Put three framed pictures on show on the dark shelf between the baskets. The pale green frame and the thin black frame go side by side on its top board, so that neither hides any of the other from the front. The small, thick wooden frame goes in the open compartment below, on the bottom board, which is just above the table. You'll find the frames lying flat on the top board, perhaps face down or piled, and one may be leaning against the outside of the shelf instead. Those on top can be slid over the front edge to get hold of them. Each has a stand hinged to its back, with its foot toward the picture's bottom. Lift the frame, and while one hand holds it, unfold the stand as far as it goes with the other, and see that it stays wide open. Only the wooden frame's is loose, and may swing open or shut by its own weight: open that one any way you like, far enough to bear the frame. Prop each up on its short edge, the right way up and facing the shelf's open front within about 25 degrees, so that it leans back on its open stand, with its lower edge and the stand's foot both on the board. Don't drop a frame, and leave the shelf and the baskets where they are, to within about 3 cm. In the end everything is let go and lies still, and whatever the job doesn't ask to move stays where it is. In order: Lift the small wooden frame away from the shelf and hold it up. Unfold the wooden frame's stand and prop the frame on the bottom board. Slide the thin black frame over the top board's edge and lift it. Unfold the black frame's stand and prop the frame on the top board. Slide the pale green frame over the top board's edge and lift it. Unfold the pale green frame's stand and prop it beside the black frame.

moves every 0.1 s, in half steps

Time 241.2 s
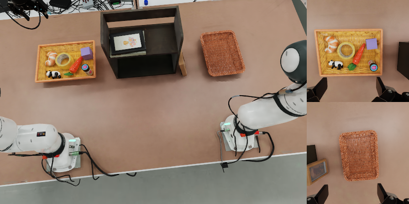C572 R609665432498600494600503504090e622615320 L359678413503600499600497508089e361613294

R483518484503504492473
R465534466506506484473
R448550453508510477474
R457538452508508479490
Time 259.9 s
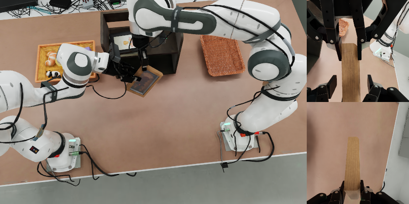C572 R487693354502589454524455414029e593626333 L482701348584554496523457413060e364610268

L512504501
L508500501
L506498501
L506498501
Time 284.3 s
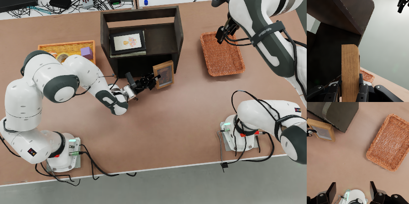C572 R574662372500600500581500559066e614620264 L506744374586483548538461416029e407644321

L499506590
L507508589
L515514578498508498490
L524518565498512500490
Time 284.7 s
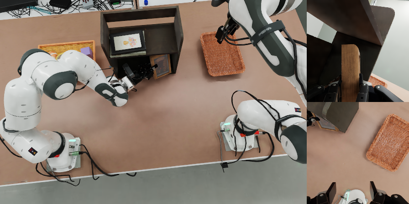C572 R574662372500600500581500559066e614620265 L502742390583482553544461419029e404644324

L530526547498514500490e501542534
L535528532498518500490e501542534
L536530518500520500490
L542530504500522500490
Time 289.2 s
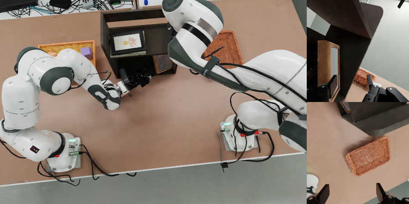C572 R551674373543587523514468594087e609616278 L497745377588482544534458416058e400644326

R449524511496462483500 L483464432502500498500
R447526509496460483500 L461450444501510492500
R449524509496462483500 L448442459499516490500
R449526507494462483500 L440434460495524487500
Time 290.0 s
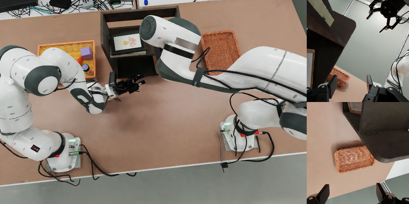C572 R541678375551577538479468592087e607615288 L485731359593473524509452413058e393634322

R454526501492464481500 L441434462493528489500e469460471
R454526500492464479500 L442432460493528491500
R454526498490464477500 L444430456495532493500
R456526498490464477500 L448432459495530493500
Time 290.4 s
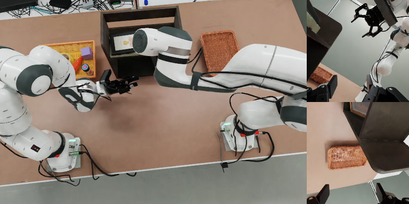C572 R536680376553571546462471588087e606614294 L477722351595469509491449415058e388629318

R454528496488464477500 L443430462494530497500
R452528497488464477500 L439430464494530499500
R454528496490466477500 L441432468496528500500
R452530493490464477500 L439428470496530502500
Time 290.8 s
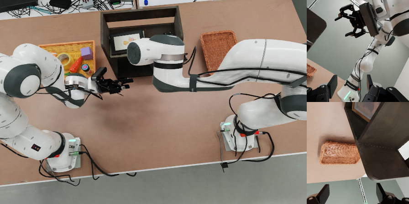C572 R532682377553565554447477581087e604615302 L469714344595468493476446420058e381624314

R450534493488464475500 L439428468495530506500
R455532492488466475500 L444434472497528508500
R453532491488464475500 L442432472497528510500
R451534491489464473500 L441430468497530512500
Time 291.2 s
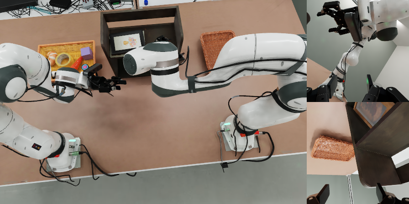C572 R527684378552560561433484573087e603616311 L460705337593471477464442427058e374618306

R455532490490466475500 L446438473499526512500
R455532488491466473500 L444434474499528512500
R453534489491464471500 L442434472499528514500
R457532490491466473500 L448440479499526514500
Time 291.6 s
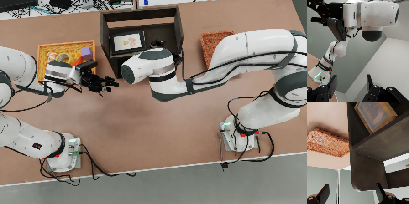C572 R522685379550555568422493563087e600617316 L452697331589476462456438435058e368614297

R455534490493464469500 L446436481500526518500
R455536490493462467500 L444432480502528520500
R461536488493466471500 L453442489502522518500
R461540488495464467500 L450438493504524522500
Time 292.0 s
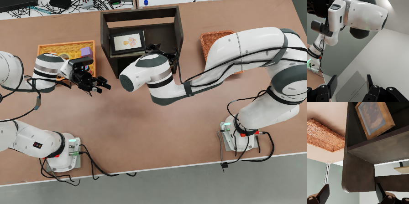C572 R517687379545550574414503551087e598619320 L444690325584484449453433443058e363611287

R459540490496460463500 L445436491505526529500
R453542489498456458500 L438432492506528537500
R451546487498454456500 L436428496508526541500
R449548487498454456500 L438430500510522543500
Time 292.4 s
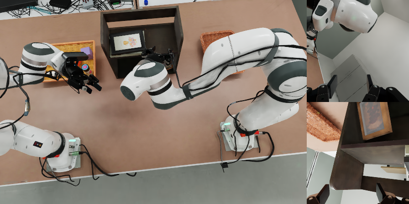C572 R511689380539542582408518535087e595621323 L435683321577499436458424450058e358610277

R449548487496454455500 L440432502512518545500
R449548487498452456500 L443438506513516548500
R447548487498452456500 L445442511513512548500
R445548487499450454500 L450448515515508550500
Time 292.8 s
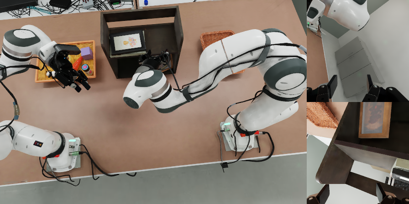C572 R505692381530535589408535517087e593622324 L425676320568520430473418450058e355610266

R445550487499450454500 L454452518515506550500
R445550485500450454500 L458456522517502550500
R445550485500452454500 L461456524517500550500
R447550483502452454500 L463460531519496550500
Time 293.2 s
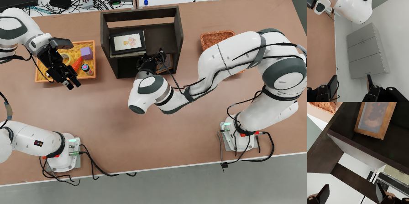C572 R498694382517528594415552500087e593623325 L418671321559542431494417445058e354611259

R447552483502452454500 L465462533519492548500
R448552481503452452500 L468464537519488548500
R450554481503452452500 L470466539522486546500
R450552481505452452500 L472468541524484547500
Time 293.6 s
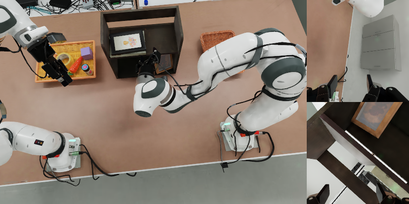C572 R491697382503523597428568486087e593623325 L412668324549561437518423439058e355612255

R452552481505452452500 L474470544524482547500
R454552479507454452500 L477472546526480545500
R456550480507454452500 L477472548526478543500
R458550480509454453500 L479474550526476541500
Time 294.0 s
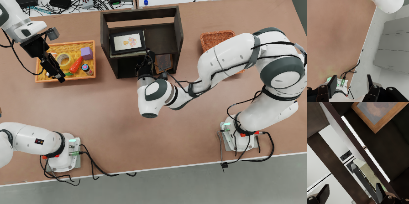C572 R484701382488519597446581477087e593623326 L407666328537577448541436435058e356613250

R458550480509454453500 L479474550526474539500
R462550482509454453500 L481476552526472539500
R464550482511454451500 L483478553529472537500
R466548481511454451500 L485478553529472535500
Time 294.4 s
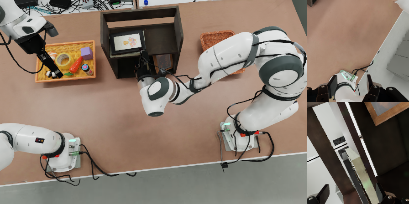C572 R477704383473518595467591474087e593623327 L402665334526589462563455436058e358614247

R466548479513454453500 L485478553529470535500
R480540476510466463500 L492478541522480524500
R484538474509468467500 L501480530515488512500
R485538472509468467500 L506482521510496503500
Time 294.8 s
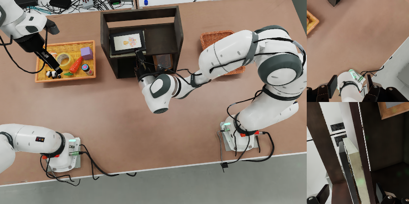C572 R472706384462517591485596476087e594624329 L400665337518594472574469440058e361615244

R483538472507468467500 L506484519506498501500
R492536475505476472500 L508486517506500501500
R494534475505478474500 L508486517506500499500
R493532473507476475500 L509486515
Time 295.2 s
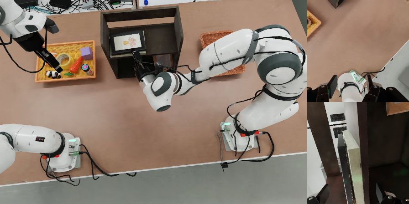C572 R469708384456517588496598479087e594624329 L400664339518595474574470440058e361615243

R491534471507474475500 L507488511
R491536473507474473500 L505494507
R495534473504478476500 L504498502
R499532474502482480500
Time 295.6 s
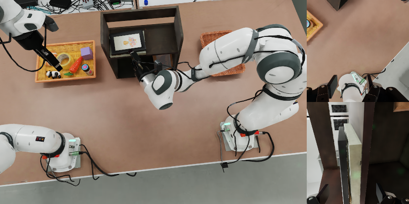C572 R467709384450518585504598482087e595624330 L400662340518595476574471440058e361615243

R503528472500486484500
R505526472499488486500
R505524472499490488500
R505524472499490488500
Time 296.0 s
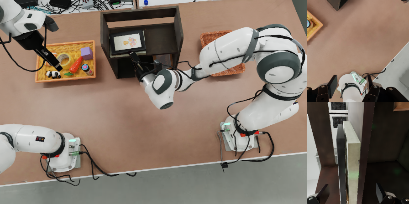C572 R466710383449519584508598482087e595624330 L400663340518595476575471440058e361615244

R506520477499492490500
R510512483501494494500
R509502491
R507496495
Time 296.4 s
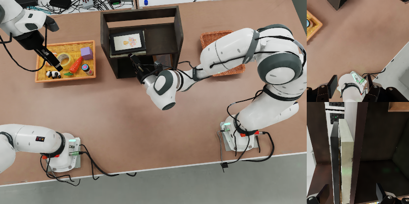C572 R467713381447522582512598482087e595623329 L400663340517595475575471440058e361615244

R502494496
R498496498
hold
hold
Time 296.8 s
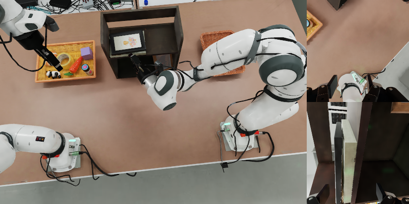C572 R468712380447521582513598483087e596623328 L400663340518595475575471440058e361615244

R498504500
hold
hold
hold
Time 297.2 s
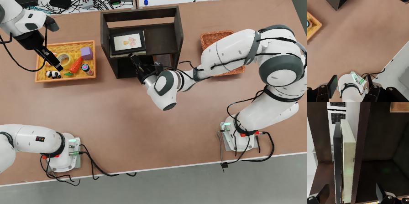C572 R468712380447521582512598483087e595623328 L401663340518595475574470440058e361615244

hold
R497494512506502505500
R496488522513504509500
R494490544513504507500
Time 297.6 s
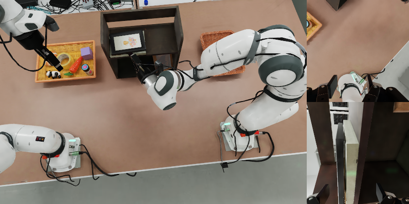C572 R468710382446517583509599486087e595623328 L401663340518595475574470440058e361615244

R492500562508504505500
R489512573
R484514585
R478520586
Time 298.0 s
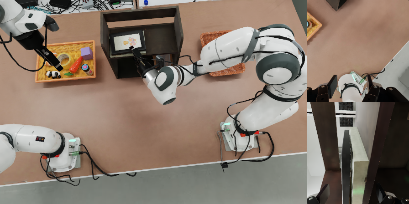C572 R469708390447512584508599490087e595624329 L401663340518595475574470440058e361615244

R475524588
R475526566
R480524542
R484532523
